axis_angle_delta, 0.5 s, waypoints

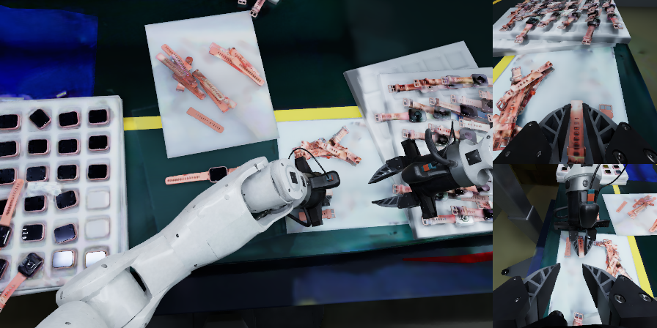R 295 -315 138, -7 56 -82, 99 11 0, 36. L 320 -237 26, 10 -64 -76, -99 -16 0, 18. Camera 143 4 851, 29 -7 -95, -5 -100 6

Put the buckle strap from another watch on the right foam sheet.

right position: 0.0 0.1 0.0; rotation: 0.71 -0.42 -0.56 0.2; gripper: 3.6
left position: -0.2 -0.1 -0.7; rotation: -0.83 0.45 -0.33 0.2; gripper: 0.0
